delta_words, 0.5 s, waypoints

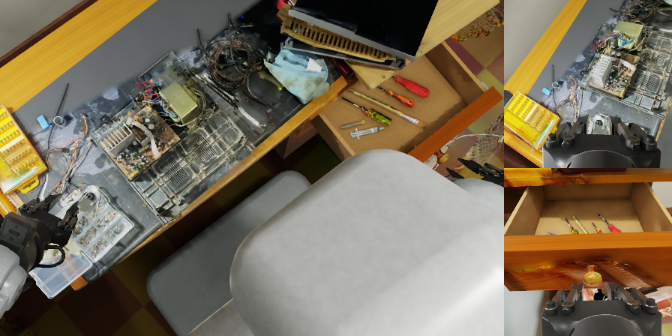R 457 1339 245, -45 67 59, 79 0 61, 35. L -326 1064 132, 10 86 50, 90 13 -41, 31. Camera 1266, 0 98 18, 100 0 0

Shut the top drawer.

R left 19 down 26 away 22 open 11 L right 0 tipaway 0 open 1
